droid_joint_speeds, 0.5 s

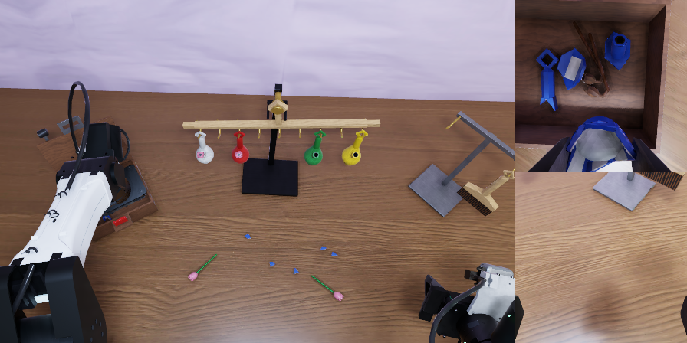R joints -18 24 28 -43 -5 -4, 203 -299 184, 76 -15 -63, -20 -98 0, 96. L joints 8 107 76 -41 -8 -21, 402 342 104, 29 18 -94, 53 -85 -1, 41. Camera 66 59 849, 47 -1 -88, 1 -100 2

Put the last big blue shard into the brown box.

[0.00, 0.00, 0.00, 0.00, 0.00, 0.00, 0.01, 0.01, 0.10, -0.07, 0.17, 0.00, 0.01, 1.00]
